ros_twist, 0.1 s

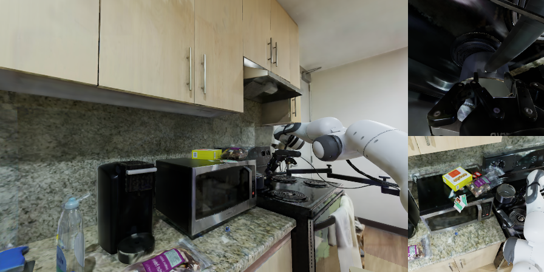R 477 -684 138, 55 11 -83, -33 94 -9, 52. Camera 327 539 353, 47 -88 4, -88 -47 0

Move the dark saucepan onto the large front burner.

twist: {linear: {x: 0.023, y: 0.009, z: -0.128}, angular: {x: 0.02, y: 0.01, z: 0.09}}
gripper: {position: 0.048}
